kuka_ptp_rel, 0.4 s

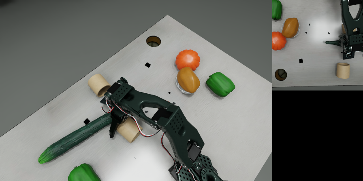R joints -12 42 -22 87 90, 206 49 29, -28 -5 -96, 16 -99 1, 77. Camera 74 139 553, 34 -30 -89, -64 -77 2

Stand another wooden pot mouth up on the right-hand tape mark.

PTP_REL {A1 1.82, A2 -4.73, A3 2.27, A4 0.95, A5 0.03}
GRIP(77.2)
